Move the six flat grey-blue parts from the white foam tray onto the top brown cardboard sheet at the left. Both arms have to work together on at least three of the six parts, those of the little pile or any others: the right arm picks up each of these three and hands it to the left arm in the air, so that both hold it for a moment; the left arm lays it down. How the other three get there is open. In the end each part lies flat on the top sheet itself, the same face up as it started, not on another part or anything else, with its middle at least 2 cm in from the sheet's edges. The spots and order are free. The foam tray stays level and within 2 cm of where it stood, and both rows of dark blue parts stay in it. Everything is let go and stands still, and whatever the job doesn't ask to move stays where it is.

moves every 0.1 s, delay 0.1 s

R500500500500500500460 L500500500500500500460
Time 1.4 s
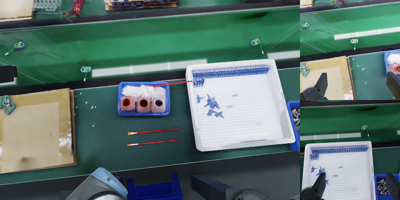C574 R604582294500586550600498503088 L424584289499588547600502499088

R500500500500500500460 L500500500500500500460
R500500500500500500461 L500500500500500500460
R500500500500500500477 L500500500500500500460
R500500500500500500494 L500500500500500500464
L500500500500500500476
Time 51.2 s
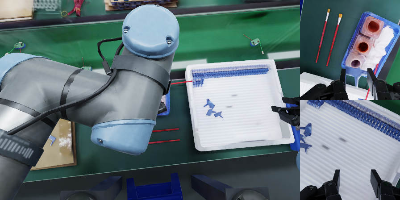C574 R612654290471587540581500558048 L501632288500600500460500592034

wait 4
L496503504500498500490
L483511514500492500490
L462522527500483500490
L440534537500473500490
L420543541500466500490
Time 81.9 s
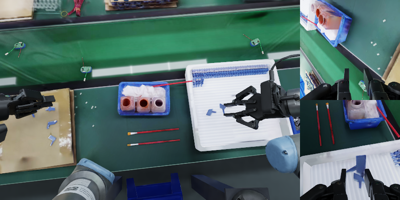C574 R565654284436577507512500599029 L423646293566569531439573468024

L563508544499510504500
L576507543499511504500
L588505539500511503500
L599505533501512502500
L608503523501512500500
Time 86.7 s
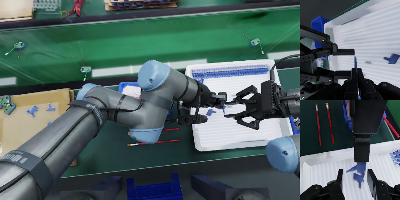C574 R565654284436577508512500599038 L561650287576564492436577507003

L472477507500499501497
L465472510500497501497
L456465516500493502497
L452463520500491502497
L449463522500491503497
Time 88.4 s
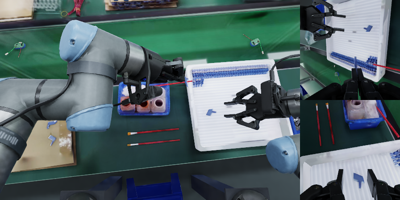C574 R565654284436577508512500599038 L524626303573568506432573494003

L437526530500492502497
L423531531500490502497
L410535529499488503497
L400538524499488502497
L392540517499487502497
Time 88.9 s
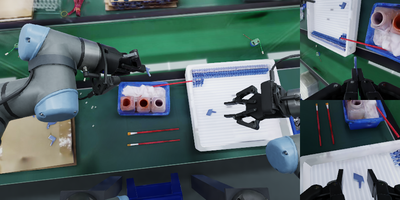C574 R565654284436577508512500599038 L492638316569571517431571483003

L387540507499486501497
L385540496499485501497
L386540485499485500497
L390539474499486499497
L397537465500486498497
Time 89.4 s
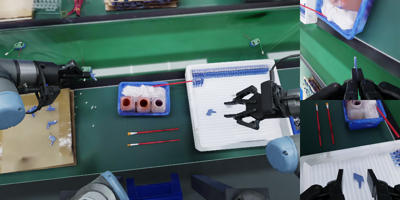C574 R565654284436577508512500599038 L441656316562572530436569468003

L405535457501486498497
L416532452501486498497
L427528449501487497497
L438525449502488497497
L448522451503489497497
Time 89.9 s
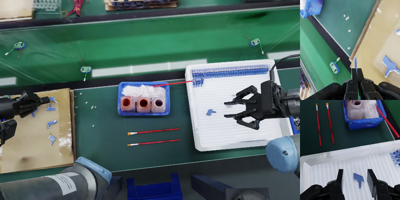C574 R565654284436577508512500599038 L401670297557569544447572456003

L459518454504490498497
L468514460503491498497
L476511467503493498497
L484509476502495499497
L491506485502497499497
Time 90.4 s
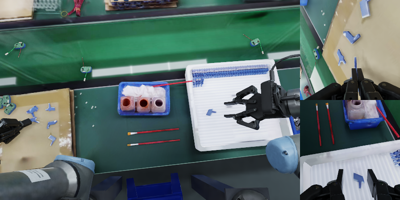C574 R565654284436577508512500599038 L384677279552565556456576452003

L497503493
L499501498
hold
hold
hold
L500500500500500500521
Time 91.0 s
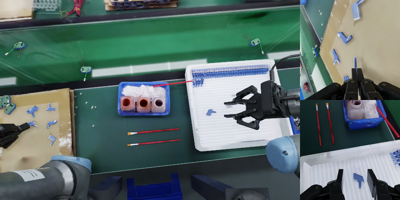C574 R565654284436577508512500599038 L383678276551564557457577452003

L500500500500500501521
L500500500500500500521
L500500500500500500509
L497493496
L494485492
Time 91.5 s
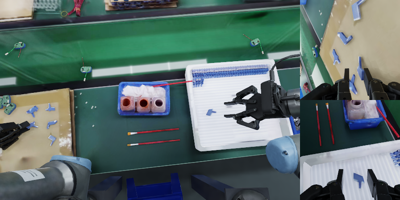C574 R565654284436577508512500599038 L383678276551564557458577452024

L499471495499502501500
L508462500498504501500
L521456511498506502500
L529456518498507501500
L536458525498508502500
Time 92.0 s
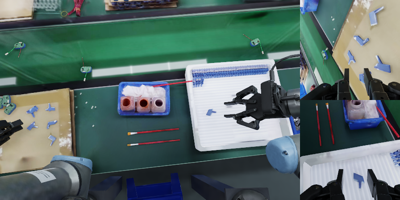C574 R565654284436577508512500599038 L387664276553565553454576453024

L537460527497508501500
L539463528497508502500
L540465529497507501500
L535471526498507502500
L529476522499506501500
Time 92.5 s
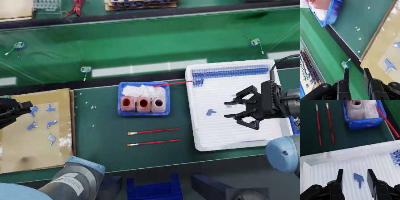C574 R565654284436577508512500599038 L404647288558569544447573456024

L516487512499504501500
L507494505
hold
hold
hold
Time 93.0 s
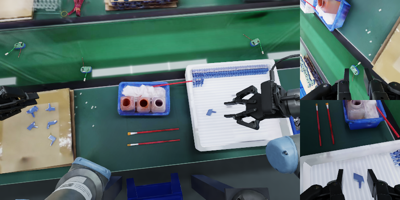C574 R565654284436577508512500599038 L410642292559570540444572458024

R499505500499499498500
R498517501497498492500
R497533502495496483500
R497544503494495476500
R497549503496493470500
R499547505498491468500
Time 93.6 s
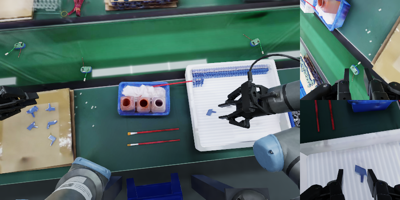C574 R564666285454589500507504600038 L409642292559570540444571458024

R500541507501490468500
R501531510503491472500
R500521509504492477500
R499512507503495485500
R499505504502498493500
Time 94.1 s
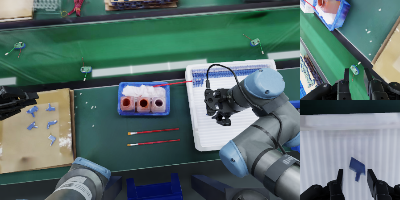C574 R564681288496600499495501600038 L409642292559570540444571458024

R500502502
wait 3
R500501500
R500502500
R500503500
R500503500
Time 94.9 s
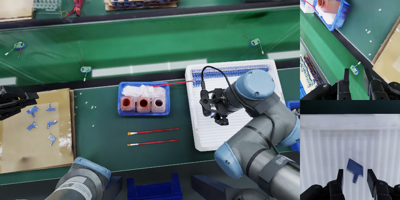C574 R564682289500600500494500600038 L409642292559570540444571458024

R500503500
R500503500
R500503500
R500503500500499500500
R500503500
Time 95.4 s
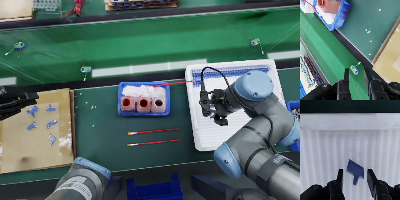C574 R564683289500600500494500600038 L409642292559570540444571458024

hold
hold
hold
hold
R500500500500500500462
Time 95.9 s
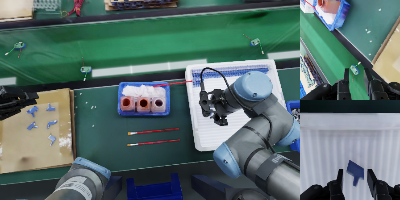C574 R564684289500600500493500600038 L409642292559570540444571458024

R500500500500500500462
R500500500500500500462
R500500500500500500474
R500500500500500500474
R500500500500500500474
R500491500
R500482499
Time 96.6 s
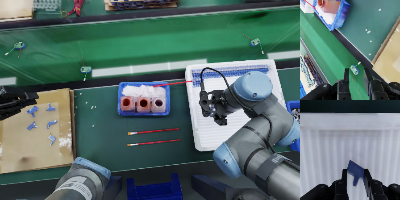C574 R564684289500600500493500600026 L409642292559570540444571458024

R500471499500501505490
R500467498500502510490
R500466497500504516490
R500468496501505519490
R501473496501506521490
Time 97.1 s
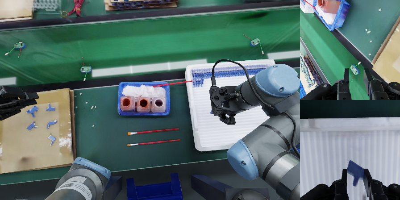C574 R564671288487599500496499600026 L409642292559570540444571458024

R501476496501505521490
R501478496500505520490
R501478496500505520490
R501478496500505521490
R501478496501505521490
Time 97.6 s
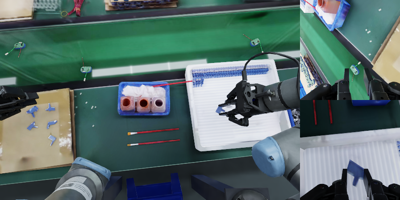C574 R565661286456590503505499600026 L409642292559570540444571458024

R501481496501505519490
R501484496500505516490
R501491498500503510490
R500496499500501504490
hold
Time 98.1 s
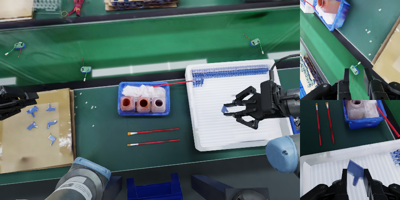C574 R565654284436577507512500599026 L409642292559570540444571458024

hold
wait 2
L502500502
L508502508500502500500
L517504516500504501500
L529507525499506502500
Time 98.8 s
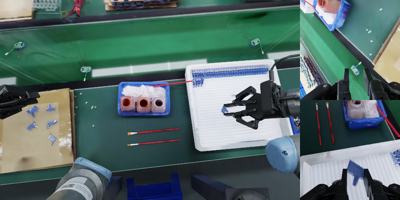C574 R565654284436577507512500599026 L411642294559570539444571458024

L540507532499507502500
L553509537499509502500
L565510538499511501500
L580510538500513502500
L593510535500513501500
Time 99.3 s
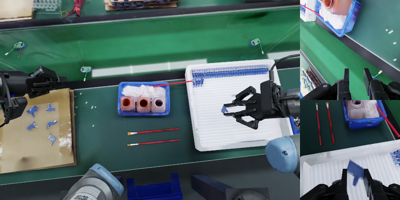C574 R565654284436577507512500599026 L433646309562573530436569466024

L605508530501514501500
L615508520501515499500
L624506508501516498500
L628504496502515497500
L630503482501515497500
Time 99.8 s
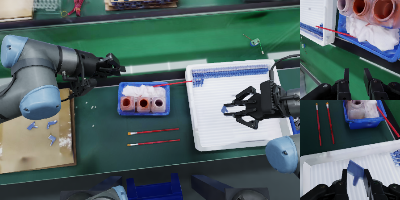C574 R565654284436577507512500599026 L483649318567572517430569483024

L626502468501515496500
L620502456500515496500
L609500450500514495500
L596501445499513495500
L580500445498512496500
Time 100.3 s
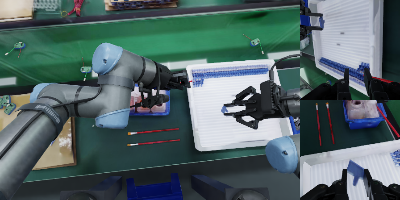C574 R565654284436577507512500599026 L537649302574568502432574500024

L563500450498510497500
L546500461499507498500
L528500476499504498500
L512501489
L502502496
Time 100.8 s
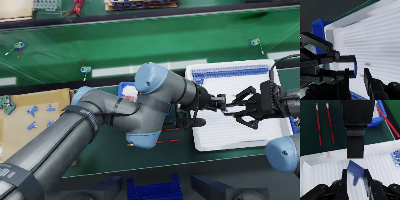C574 R565654284436577507512500599026 L560649284576564491436576507024

L500501499
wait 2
L503504500
L508509499
L510512499
L507507499
L502503500
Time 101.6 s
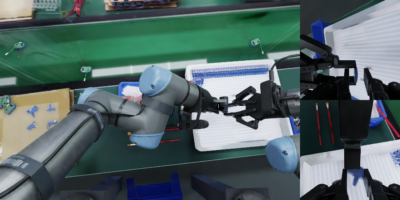C574 R565654284436577507512500599026 L562652283576564491436577507024

hold
hold
hold
L500500501501500500476
L500500501501500500476
L500500500500500500478
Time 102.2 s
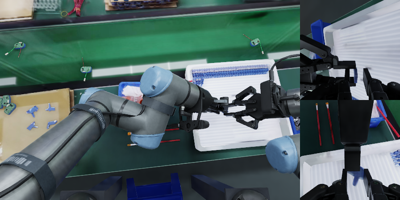C574 R565654284436577507512500599026 L563652283576564491436577507015

L500501499499500500493
hold
hold
hold
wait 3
R500499501500500500514
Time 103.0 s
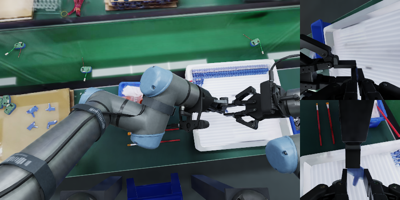C574 R565654284436577507512500599026 L563652283576564491436577507005

R500499501500500500509
R500499501500500500509
hold
hold
hold
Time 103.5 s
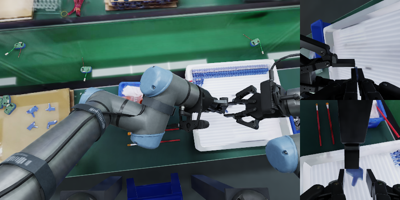C574 R565654284436577507512500599035 L563652283576564491436577507005

hold
L493494501
L486489501
L473479500501499500496
L466474499501498500496
L456467497501496500496
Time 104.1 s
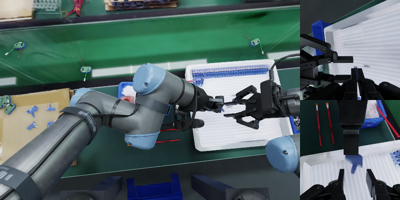C574 R565654284436577507512500599035 L557648283576564491436577506005

L453466497500495500496
L450464495500495499496
L449465495501495499496
L449466493501495500496
L449467493501495500496
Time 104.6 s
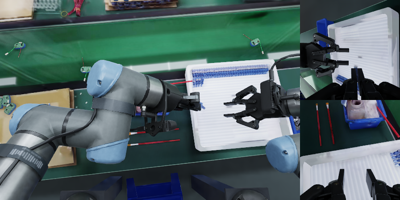C574 R565654284436577507512500599035 L535633282577564497436577502005

L456471493500496500496
L462474496501496500496
L480485498
L491493500
hold
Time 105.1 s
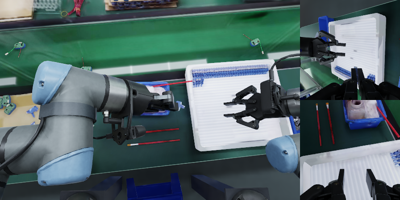C574 R565654284436577507512500599035 L519622279576564502436577498005

hold
L497500502
L489504509500498500496
L476511518500496501496
L461518527500493502496
L448524531500491503496
L435528534500489503496
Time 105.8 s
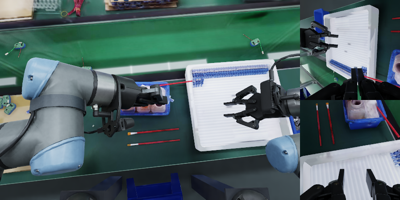C574 R565654284436577507512500599035 L509627286575566507435575495005

L423532533500488503496
L412535530499487503496
L404537523499486503496
L398539514498485503496
L395539504499485502496
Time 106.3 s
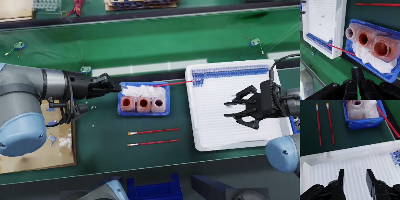C574 R565654284436577507512500599035 L472641300569569521433572481005

L395539493498485501496
L398538482499485500496
L403537472499485500496
L410535463500486499496
L418533457500486498496
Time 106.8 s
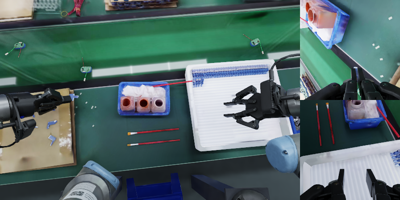C574 R565654284436577507512500599035 L426658294562571535439571464005

L428530452501487497496
L439527450502487498496
L450523450502488498496
L460520452503489498496
L468517457503491497496
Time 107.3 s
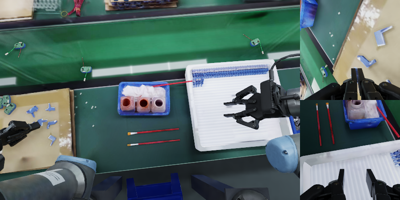C574 R565654284436577507512500599035 L396671273555568548450573454005

L475514462503492498496
L482511470502493498496
L489508477502495499496
L494505486502497499496
L498502494
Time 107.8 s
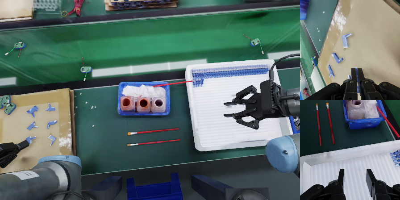C574 R565654284436577507512500599035 L386676258551564557457576452005

hold
hold
hold
hold
L501500500500500500520
L500500500500500500520
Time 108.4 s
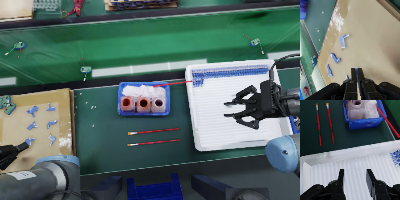C574 R565654284436577507512500599035 L386677258551564557458577452005

L500500500500500500519
L500500500500500500508
L495493495
L491487490
L483474483
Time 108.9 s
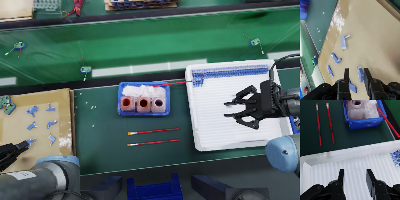C574 R565654284436577507512500599035 L385676257551564558458577452024

L479467481
L476454482
L476449485
L480450491
L484458494
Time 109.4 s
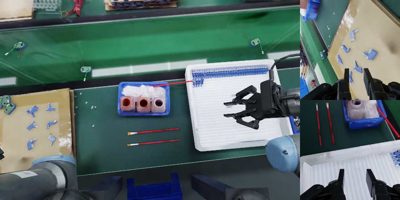C574 R565654284436577507512500599035 L376658250551564558458577452024

L492476498
L497490499
hold
hold
hold
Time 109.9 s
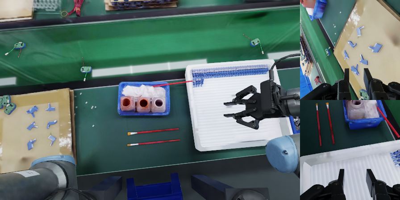C574 R565654284436577507512500599035 L373649249551564558458577452024

hold
hold
hold
hold
hold
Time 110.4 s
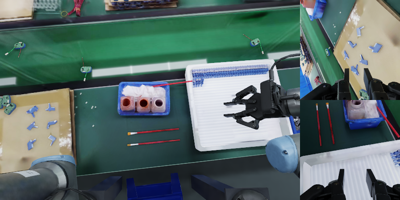C574 R565654284436577507512500599035 L373650249551564558458577452024

hold
hold
hold
hold
hold
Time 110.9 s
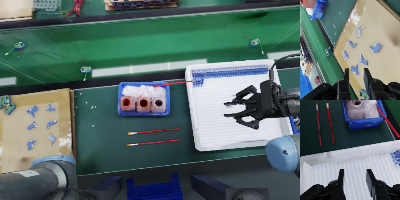C574 R565654284436577507512500599035 L373650249551564558458577452024

done
